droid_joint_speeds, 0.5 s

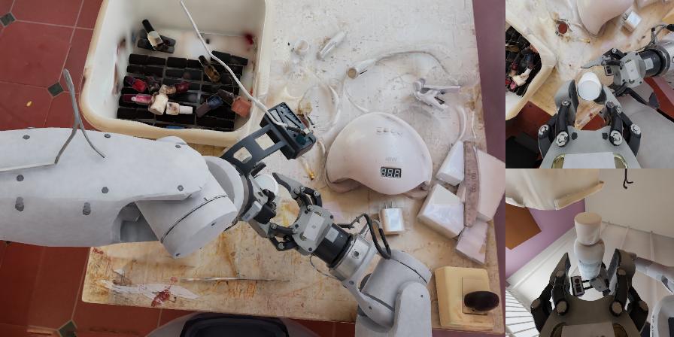R joints -110 -91 88 -121 105 56 -17, 356 -5 174, 50 86 10, -86 51 0, 72. L joints -29 -60 23 -122 -33 31 -37, 355 -6 213, 32 -34 -88, -73 -68 0, 43. Camera 169 -5 853, 32 3 -95, 8 -100 0

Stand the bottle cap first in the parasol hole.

[-0.27, 0.14, -0.02, -0.17, -0.20, -0.28, 0.32, 0.43, 0.03, -0.05, 0.01, 0.10, 0.02, -0.05, 0.00, 1.00]
